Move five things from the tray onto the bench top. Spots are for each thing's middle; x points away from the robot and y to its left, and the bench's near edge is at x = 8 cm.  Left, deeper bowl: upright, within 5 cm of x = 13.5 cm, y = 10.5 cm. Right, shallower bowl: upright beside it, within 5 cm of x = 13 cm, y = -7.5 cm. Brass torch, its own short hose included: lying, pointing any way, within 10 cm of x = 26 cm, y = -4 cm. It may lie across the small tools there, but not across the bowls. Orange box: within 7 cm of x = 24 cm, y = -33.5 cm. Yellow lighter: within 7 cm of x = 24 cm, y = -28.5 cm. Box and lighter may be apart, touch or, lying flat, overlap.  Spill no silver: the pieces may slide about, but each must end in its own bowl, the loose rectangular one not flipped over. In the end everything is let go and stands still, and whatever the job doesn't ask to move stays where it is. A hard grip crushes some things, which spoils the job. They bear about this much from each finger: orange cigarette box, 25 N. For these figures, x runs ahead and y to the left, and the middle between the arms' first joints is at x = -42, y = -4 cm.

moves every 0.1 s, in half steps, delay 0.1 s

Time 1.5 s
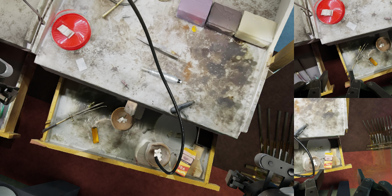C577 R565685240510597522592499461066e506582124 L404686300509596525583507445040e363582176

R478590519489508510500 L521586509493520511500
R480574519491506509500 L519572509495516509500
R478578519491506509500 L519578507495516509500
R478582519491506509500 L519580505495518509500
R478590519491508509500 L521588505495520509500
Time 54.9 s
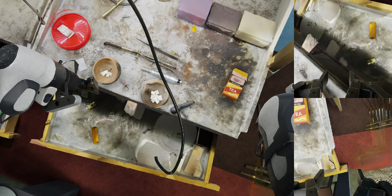C577 R591707270494599488588500453066e539581189 L450739307540592497410539482044e363595265

L476540441502492518500
L474542443503494520500
L470550440501494524500
L473538451503494520500
L475538451503498522500
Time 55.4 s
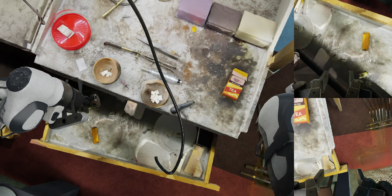C577 R591707270494599488588500453066e539581189 L449751296533594496408531478044e377596268

L475540451501500522500
L472550445499500524500
L478538455501500520500
L481546452501502520500
L481558450499502520500
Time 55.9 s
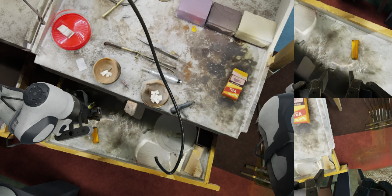C577 R591707270494599488588500453066e539581189 L447761287521598496404520479044e395598267

L479568446499502522500
L482560456498502518500
L488558469500502514500
L490552483500500512500
L489548493501500510500
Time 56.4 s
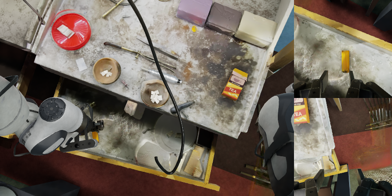C577 R591707270494599488588500453066e539581189 L445771278510599494402509483044e411603265

L489542495501498508500
L491536495501498506500
L494526497
L492522499
L492520503
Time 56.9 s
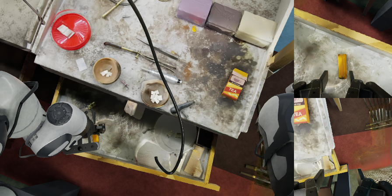C577 R591707270494599488588500453066e539581189 L445778276506600494401505484044e417608266

L492520503
L492522503
L494522501
L494516501
L494510501
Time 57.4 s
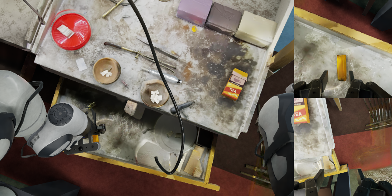C577 R591707270494599488588500453066e539581189 L445781276506600493401505484044e418611267

L492506503
L492502503
L492500503
L492500503
L492500501
L492500501
L492500501
L492500501
L492500501
L494500501
